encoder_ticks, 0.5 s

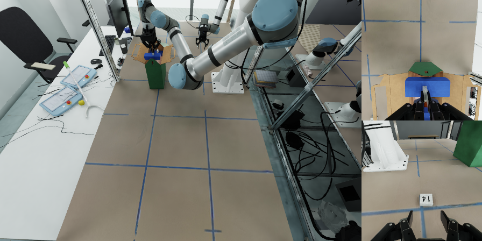R joints 17 -111 88 27 101 5, 208 -441 67, 9 76 -64, 99 -11 0, 66. L joints -54 -155 -83 -69 -128 -140, 613 66 339, 0 -6 -100, 100 -1 0, 10. Camera 388 1115 996, 1 -56 -83, -100 -3 1
2244,785,3050,2356,3202,2102,66,1434,290,1101,1264,594,459,10

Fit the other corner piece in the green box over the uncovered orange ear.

2244,785,3050,2356,3202,2102,65,1454,315,1119,1212,606,439,0
